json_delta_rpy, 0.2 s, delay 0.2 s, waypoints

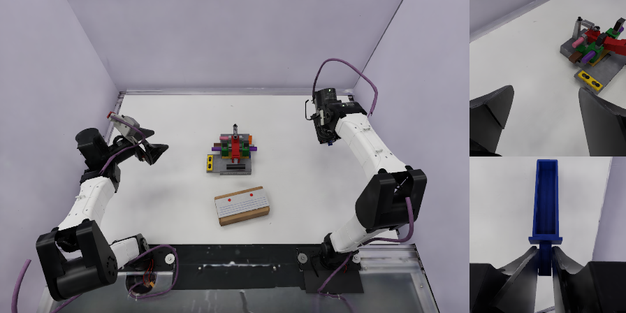R 371 -327 168, 45 -34 -83, 3 -92 40, 14. L 343 261 207, 70 -70 -14, -71 -71 0, 80. Camera -109 13 853, 51 -1 -86, -1 -100 1

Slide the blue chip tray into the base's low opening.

{"right": {"position": {"x": -10.0, "y": 37.0, "z": 15.9}, "rotation": {"roll": 16.1, "pitch": 14.7, "yaw": 33.4}, "grip": 0.00}, "left": {"position": {"x": 0.1, "y": 0.1, "z": 0.5}, "rotation": {"roll": 0.5, "pitch": 0.0, "yaw": 0.0}}}
